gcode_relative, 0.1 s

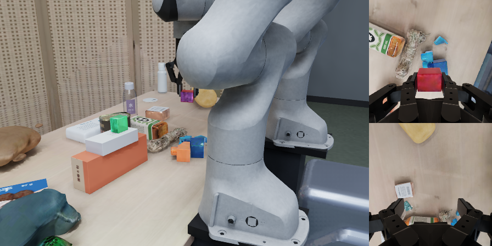R 377 -298 300, 0 0 -100, -100 6 0, 85. L 258 -42 187, 0 1 -100, -96 -29 -1, 35. Camera -192 812 424, 45 -83 -33, -88 -48 0

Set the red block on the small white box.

T1 G91 G1 X0.0 Y0.0 Z0.0 A0.0 B0.0 C0.0 S85.0
T2 G91 G1 X7.5 Y11.2 Z3.6 A0.0 B0.0 C0.0 S0.2
